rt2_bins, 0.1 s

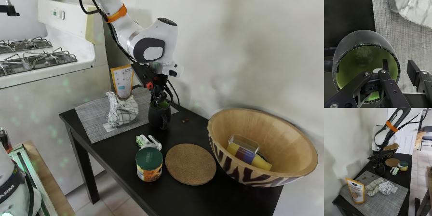R 569 74 101, 3 19 -98, 32 93 19, 35. Camera 92 -423 513, 61 58 -54, 71 -70 5

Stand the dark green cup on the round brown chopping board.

0 128 128 128 128 127 128 157
